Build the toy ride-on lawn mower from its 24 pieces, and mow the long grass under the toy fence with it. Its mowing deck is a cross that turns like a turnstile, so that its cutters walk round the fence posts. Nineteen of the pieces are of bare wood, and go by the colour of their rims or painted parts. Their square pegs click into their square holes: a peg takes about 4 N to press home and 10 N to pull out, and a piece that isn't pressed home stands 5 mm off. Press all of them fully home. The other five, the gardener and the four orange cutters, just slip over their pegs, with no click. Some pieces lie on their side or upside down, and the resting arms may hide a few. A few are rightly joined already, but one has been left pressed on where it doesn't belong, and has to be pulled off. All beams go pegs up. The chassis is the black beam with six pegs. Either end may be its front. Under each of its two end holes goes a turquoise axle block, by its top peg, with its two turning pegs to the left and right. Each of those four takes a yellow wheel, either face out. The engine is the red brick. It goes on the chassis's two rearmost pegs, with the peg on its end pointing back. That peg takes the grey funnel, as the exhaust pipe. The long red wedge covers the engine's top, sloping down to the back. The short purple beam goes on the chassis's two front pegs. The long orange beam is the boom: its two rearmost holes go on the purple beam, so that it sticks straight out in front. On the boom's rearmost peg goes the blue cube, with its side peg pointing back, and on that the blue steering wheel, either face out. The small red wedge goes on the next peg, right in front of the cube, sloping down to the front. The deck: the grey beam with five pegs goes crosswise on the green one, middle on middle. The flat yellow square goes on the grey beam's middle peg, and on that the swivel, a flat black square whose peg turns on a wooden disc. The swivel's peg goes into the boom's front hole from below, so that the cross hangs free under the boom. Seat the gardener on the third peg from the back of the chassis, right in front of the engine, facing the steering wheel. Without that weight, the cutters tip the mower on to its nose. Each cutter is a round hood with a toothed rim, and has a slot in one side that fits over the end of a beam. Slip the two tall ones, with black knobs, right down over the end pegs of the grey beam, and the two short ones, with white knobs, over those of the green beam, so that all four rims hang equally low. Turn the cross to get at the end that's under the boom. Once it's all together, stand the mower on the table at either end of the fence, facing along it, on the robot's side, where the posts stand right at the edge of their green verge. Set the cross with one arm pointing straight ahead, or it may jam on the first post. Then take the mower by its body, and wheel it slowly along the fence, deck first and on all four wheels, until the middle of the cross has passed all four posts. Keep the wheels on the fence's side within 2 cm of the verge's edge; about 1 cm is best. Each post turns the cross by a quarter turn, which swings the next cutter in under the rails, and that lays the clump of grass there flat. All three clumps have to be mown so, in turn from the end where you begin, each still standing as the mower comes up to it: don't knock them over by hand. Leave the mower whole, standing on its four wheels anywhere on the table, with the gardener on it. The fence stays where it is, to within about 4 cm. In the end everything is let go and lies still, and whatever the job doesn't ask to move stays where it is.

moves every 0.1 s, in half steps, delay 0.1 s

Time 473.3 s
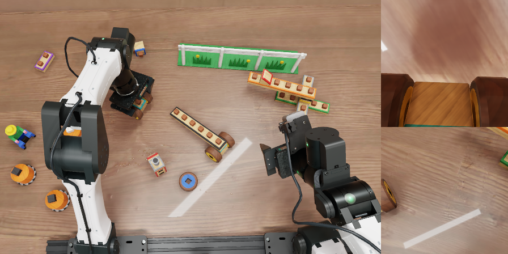C570 R553685310477572566593497536093 L464713343520598491545499589076

L516514480492498494490
L516514480492498494490
L514510485494500496490
L511508490
L509504495
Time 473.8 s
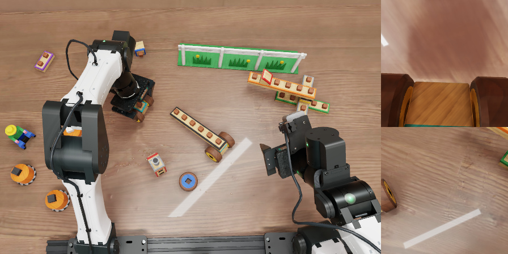C570 R553685310477572566593497536093 L466715341522597488545501590076

L506502498
hold
hold
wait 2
L510514492501502504490
L520526485503502508490
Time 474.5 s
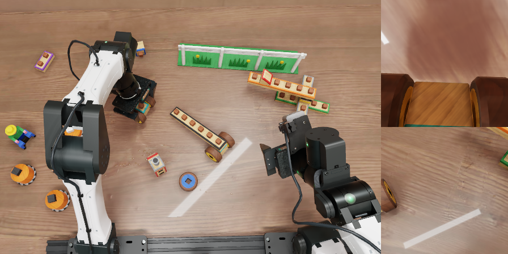C570 R553685310477572566593497536093 L467716341523597489545500589076

L511526482498500507490
L494516487496498508490
L484504503502496506490
L487500511504496505490
L486500509504496505519
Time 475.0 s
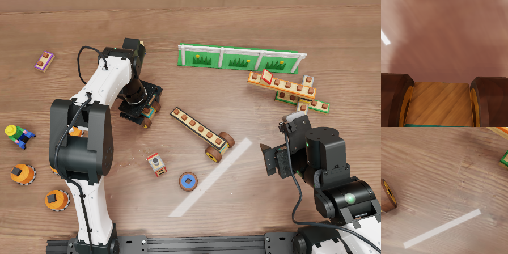C570 R553685310477572566593497536093 L470719338522597488546501589076

L486500509504496505519
L486500509504498505515
L484500503
L484500503
L488500502
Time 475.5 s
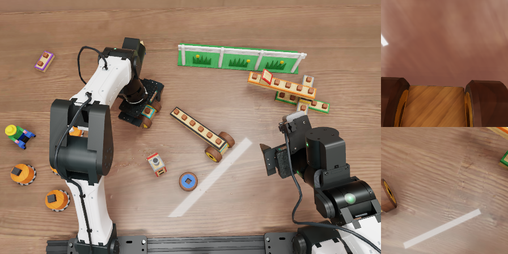C570 R553685310477572566593497536093 L470719339521597489545500589093

R474500515490492497465 L492500503
R449502530483482493465 L494498502
R451496531485484494484 L496498501
R446492533487484492500 L496484508504500499500
R436486536484480491500 L494468515506498498500
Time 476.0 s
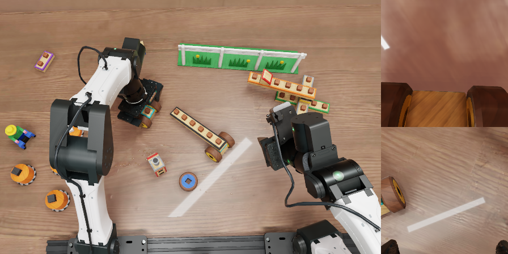C570 R547687314475580555590498543059 L469720339520597489546501589093

R434482542487482492500 L494460519508498499500
R433488540486482490500 L491448522510498499500
R427490540483480487500 L490438527512498498500
R427490540485480488500 L490434527512500498500
R425490540485480486500 L489432523515502499500
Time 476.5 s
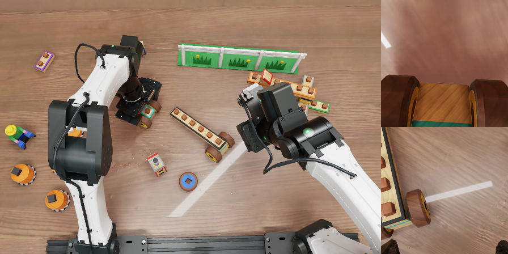C570 R532687322475589539584500554059 L468716339519597489545502590093

R424490537485480486500 L486434515517508501500
R421490540487480486500 L483434512517510501500
R419494536487480486500 L474432515524512502500
R416494533486480484500 L466432518530512502500
R414494533486480484500 L462432517534512505500
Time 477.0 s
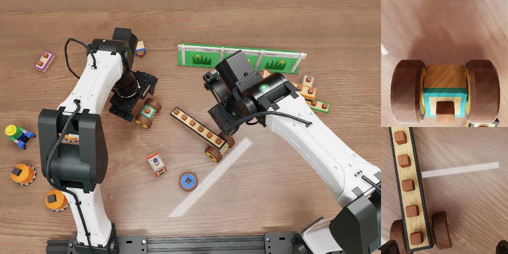C570 R518686328482596522577500564059 L464706341518598497548494587093

R412500532486480484500 L457438510532514508500
R409506531489480485500 L454446507530514509500
R412510528489480485500 L453450505529514509500
R431522521491484486500 L451450504530514513500
R451530517494486489500 L454450503528514514500
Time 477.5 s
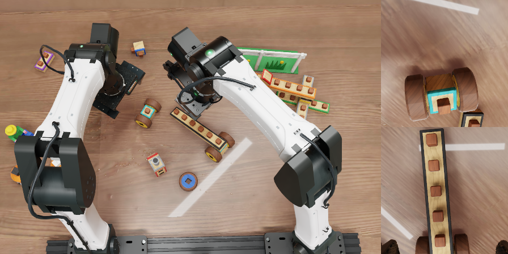C570 R501687334491599508570501572059 L456697343514598517554479581093

R469532508495490491500 L458454502525512512500
R476526504497492492500 L467462503520510510500
R482524502498492494500 L471470501516510509500
R487522498498494494500 L475474500514508510500
R490520497496494495500 L477474501513506508500
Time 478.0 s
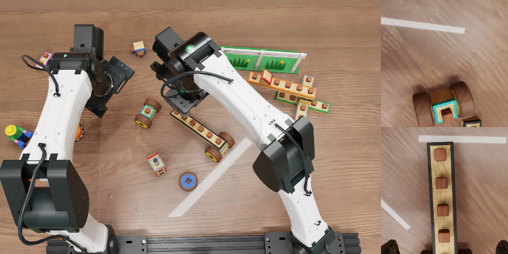C570 R498692335494600505568501573059 L450691344509596528560472575093

R490520497496494495500 L481474500511506509500
R491520499496494495500 L481474500511506507500
R490520497496494495500 L481476500511506507500
R490520497496494495500 L479476501513504506500
R490516497498494494500 L485478501510504505500
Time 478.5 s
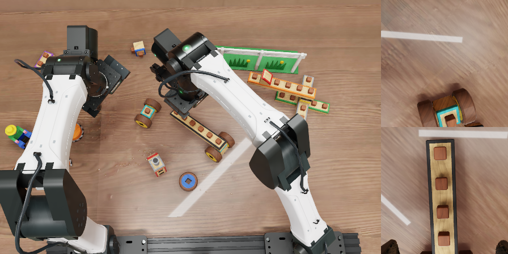C570 R498694335496600502568501573059 L447688344506594534562470572093

R490512497499494496500 L489482499508504504500
R491508499499494498500 L494486500
R490508497499494498500 L494488500
R490508497499494498500 L494488500
R490508497 L494488500
